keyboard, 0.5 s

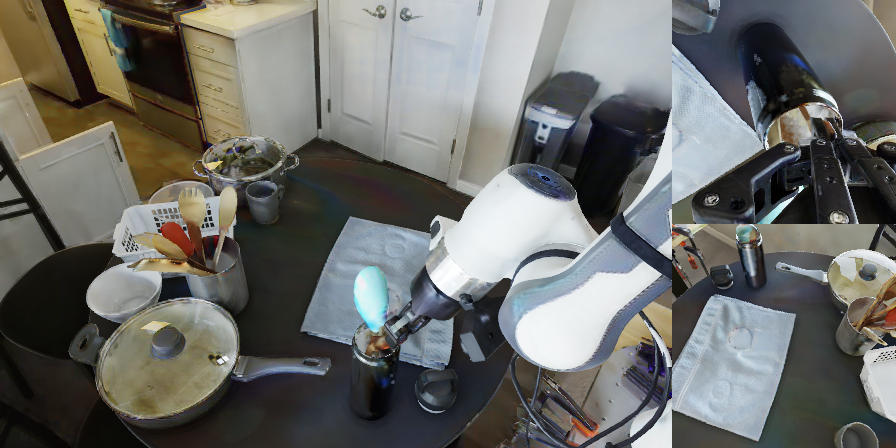R 88 584 405, -37 93 6, -71 -24 -66, 5. Camera 832, 0 65 76, 100 1 0

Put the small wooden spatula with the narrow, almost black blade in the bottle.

> z31
